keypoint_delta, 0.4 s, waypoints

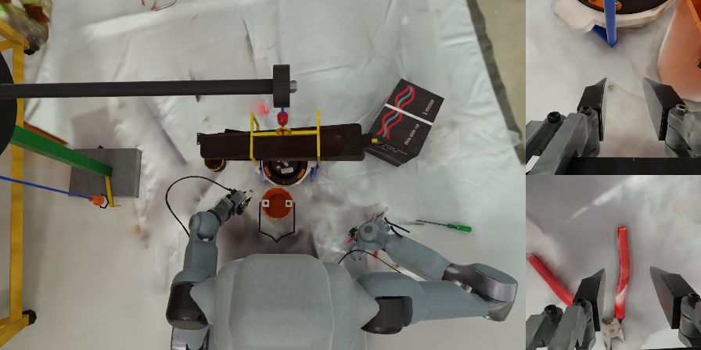R 282 1504 23, 0 100 0, -75 0 66, 40. L -159 1468 198, 43 78 45, 71 3 -71, 29. Camera 1591, -6 98 19, 100 6 0

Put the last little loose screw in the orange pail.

R500500500503500497497500503 L483567492497495519477498512
